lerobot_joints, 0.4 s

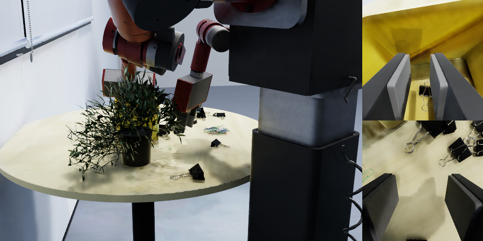R joints 148 -117 22 48 35 -85 -137, 419 -32 48, 22 10 -97, 42 -91 0, 45. L joints -134 -122 137 -22 8 31 -24, 635 11 78, 60 -38 -70, -61 -79 -9, 17. Camera -503 771 411, 73 -63 -28, -65 -76 0
{"right_j1.pos": 147.6, "right_j2.pos": -117.4, "right_j3.pos": 21.6, "right_j4.pos": 47.9, "right_j5.pos": 34.6, "right_j6.pos": -84.6, "right_j7.pos": -136.8, "right_grip.pos": 57, "left_j1.pos": -134.0, "left_j2.pos": -121.9, "left_j3.pos": 136.6, "left_j4.pos": -21.8, "left_j5.pos": 8.4, "left_j6.pos": 31.0, "left_j7.pos": -24.3, "left_grip.pos": 22}

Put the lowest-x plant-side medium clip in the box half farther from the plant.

{"right_j1.pos": 146.4, "right_j2.pos": -115.8, "right_j3.pos": 22.3, "right_j4.pos": 54.5, "right_j5.pos": 33.3, "right_j6.pos": -88.9, "right_j7.pos": -134.7, "right_grip.pos": 57, "left_j1.pos": -131.2, "left_j2.pos": -119.7, "left_j3.pos": 136.7, "left_j4.pos": -33.0, "left_j5.pos": 7.6, "left_j6.pos": 38.8, "left_j7.pos": -21.7, "left_grip.pos": 20}
